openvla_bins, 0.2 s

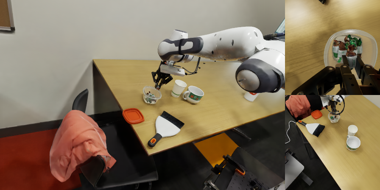R 94 -52 1074, -29 79 55, -95 -16 -27, 18. Camera 666, 28 -78 -56

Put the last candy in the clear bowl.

124 139 136 127 127 128 1
